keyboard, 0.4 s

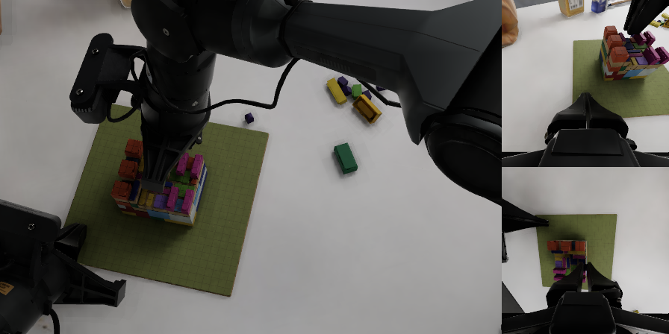R -97 623 297, -16 99 -5, 21 8 97, 6. L -201 674 217, 21 68 70, 96 0 -29, 0. Camera 688, -2 92 40, 100 2 0

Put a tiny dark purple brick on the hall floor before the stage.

R> a1 f5 s1 e1 j1 x6
